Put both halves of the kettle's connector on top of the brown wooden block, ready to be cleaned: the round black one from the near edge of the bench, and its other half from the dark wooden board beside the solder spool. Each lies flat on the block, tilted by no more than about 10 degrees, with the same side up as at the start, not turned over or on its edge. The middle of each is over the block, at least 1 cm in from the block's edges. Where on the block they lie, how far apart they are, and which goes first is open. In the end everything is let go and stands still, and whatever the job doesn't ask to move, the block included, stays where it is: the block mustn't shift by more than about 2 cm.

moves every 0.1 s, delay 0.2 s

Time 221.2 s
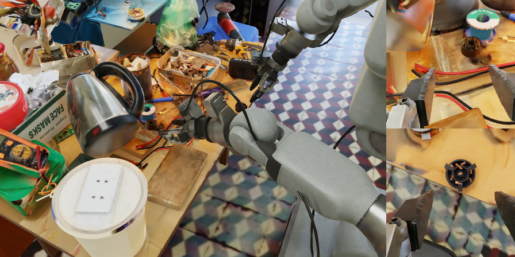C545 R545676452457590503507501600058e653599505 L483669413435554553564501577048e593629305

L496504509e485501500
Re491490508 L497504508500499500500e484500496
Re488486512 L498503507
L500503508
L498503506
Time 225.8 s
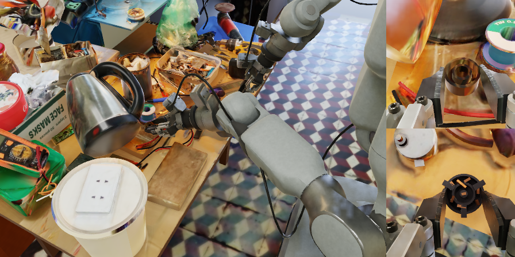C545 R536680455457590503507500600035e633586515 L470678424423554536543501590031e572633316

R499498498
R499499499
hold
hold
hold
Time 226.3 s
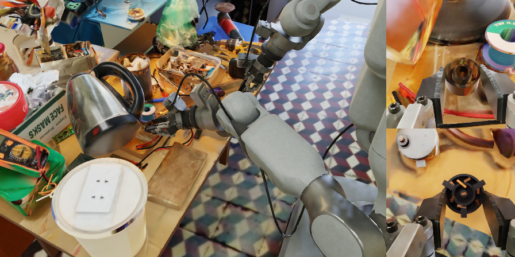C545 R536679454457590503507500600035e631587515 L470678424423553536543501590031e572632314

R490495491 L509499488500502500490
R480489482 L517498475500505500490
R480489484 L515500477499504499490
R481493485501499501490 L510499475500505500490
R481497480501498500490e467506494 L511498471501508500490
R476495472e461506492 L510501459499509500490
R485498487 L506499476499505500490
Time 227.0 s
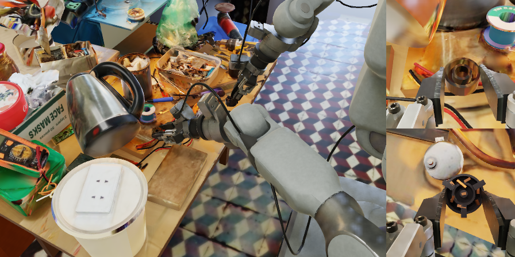C545 R528676444457590502505501600035e621591512 L477677413428553544552501585031e574626300

R486500485 L504499476499505500490
R484502480501499499490 L507499471500508500490
R479501469e463506486 L505500459499509501490
R487501484e475497494 L503500474499505500490
R487501485501499500490 L503501474499505500490
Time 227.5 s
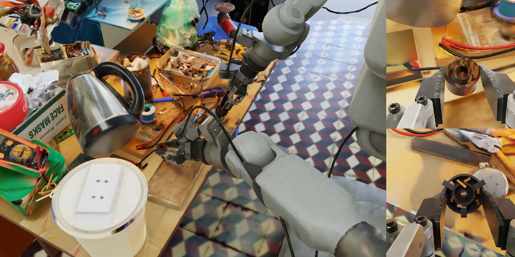C545 R520675432457590501503501600035e606594507 L481677398434553553563501577031e573612281

R483502480501498500490 L506499471501508500490
R479501470 L505502459499509500490
R479503472 L505504463498507500490
R479502472500499500490e467500480 L504506467498506500490e501472483
R479502473e467497481 L505506471499506500490e502476487
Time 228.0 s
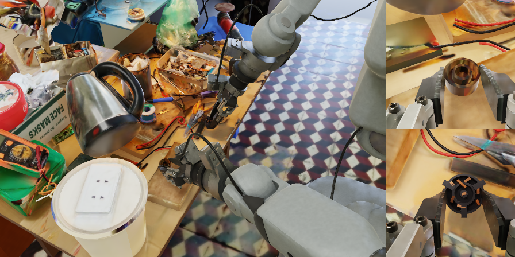C545 R512675419457590500501500600035e592596499 L484676384441553561572501569031e571596269

R478502474501498500490 L501509478
R479502473 L500512487
R481502476 L500511494
R487502486 L501509497
R489503490500500500490e485493491 L500504499
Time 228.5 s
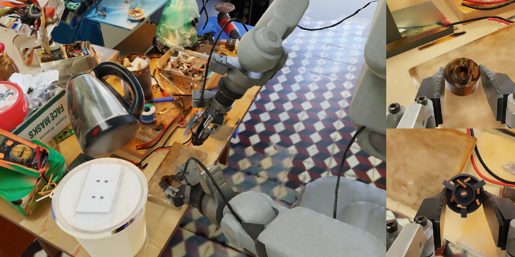C545 R503676404457590499498500600035e578597488 L486680376444554564576501565031e571589265

R489504490e484491491
R489502489
R492503491
R494503493
R496503496
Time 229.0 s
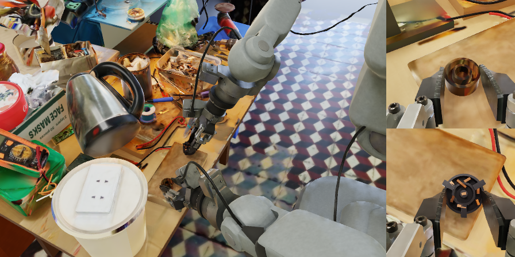C545 R498677398457590498497500600035e572596482 L486681375444554563576502565031e571590265

R498505498
R499507500e496496499
R500508499e496496499
R499506500
R498506500
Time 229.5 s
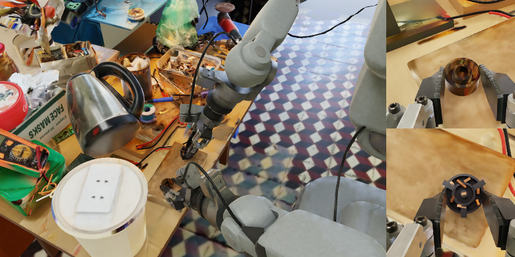C545 R497679396457590499498500600035e570596480 L486681375444554563576502565031e572590265

R498506500
R500504500
R501502500
hold
hold
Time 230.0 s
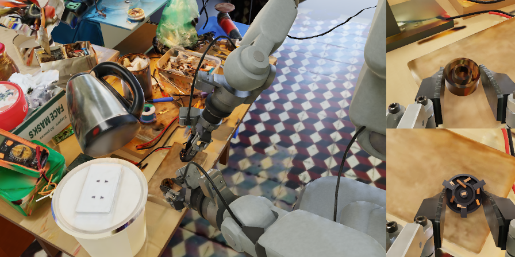C545 R496680396457590499498500600035e569596479 L486681375444554563576502565031e572590265

R500501500500500500524 L500500500500500500516
R500501500500500500524 L500500500500500500516
R500501500500500500522 L500500500500500500515
R500501501500500500508 L500500500500500500505
hold
hold
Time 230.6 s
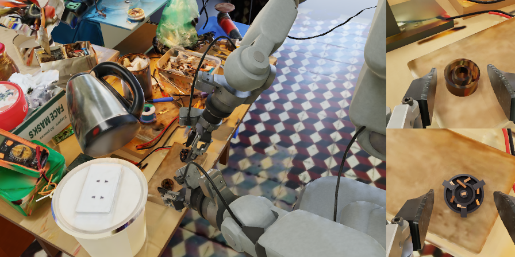C545 R496680396457590499498500600057e569595480 L486681375444554563576502565046e572589264

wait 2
R503488500 L505491495
R506476500 L509482489
R508460498 L513472483
R510453497 L516467481
R506468496 L512479489
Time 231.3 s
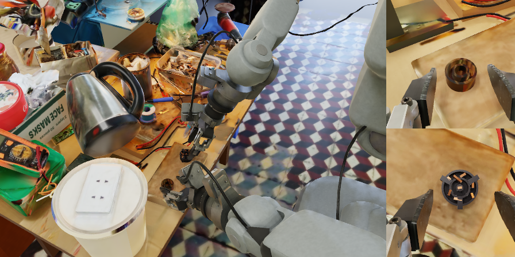C545 R499674397458591500498500600058e569594481 L488675372444553563576501565046e571583262

R501486496 L506493497e503491497
R501498500 Le505502500
hold
hold
hold
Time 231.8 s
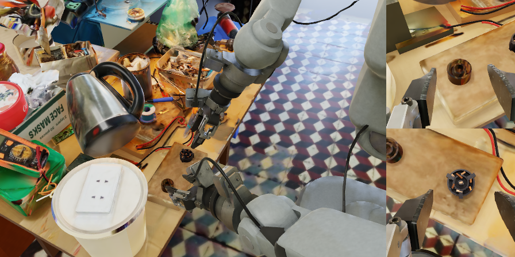C545 R501666396457590499498500600058e569591483 L491670369444554564576501565046e571573259

hold
hold
hold
hold
hold
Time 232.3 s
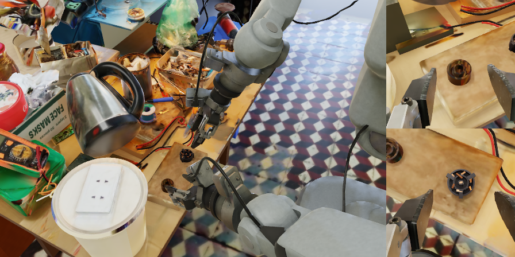C545 R501665396457590499498500600058e569591483 L492670369444554564576501565046e571573259

hold
hold
hold
hold
hold
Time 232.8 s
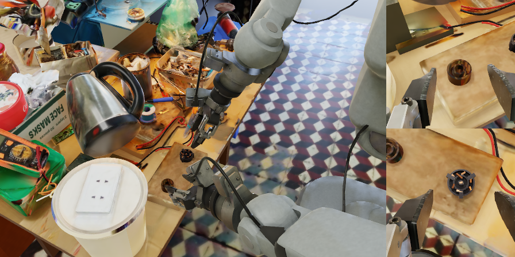C545 R501665396457590499498500600058e569591483 L492670369444554564576502565046e571573259

hold
hold
hold
hold
hold
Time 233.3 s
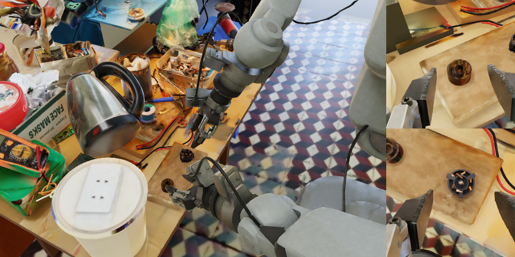C545 R501665396457590499498500600058e569591483 L492670369444554564576502565046e571573259

done
